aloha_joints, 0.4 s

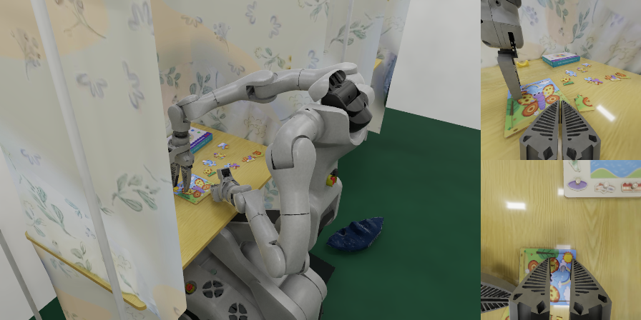R joints -3 8 -102 -46 28 -49 60, 550 92 28, 1 10 -99, 100 1 1, 52. L joints 112 28 22 -134 -15 36 5, 439 9 20, 75 -44 -49, -51 -86 0, 4. Camera -419 1022 1061, 48 -67 -56, -81 -58 0
[1.963, 0.486, 0.384, -2.346, -0.253, 0.637, 0.095, 0.03, -0.048, 0.132, -1.783, -0.810, 0.483, -0.856, 1.052, 0.43]

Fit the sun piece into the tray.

[1.963, 0.486, 0.384, -2.346, -0.253, 0.637, 0.095, 0.04, -0.055, 0.132, -1.785, -0.806, 0.478, -0.845, 1.047, 0.41]
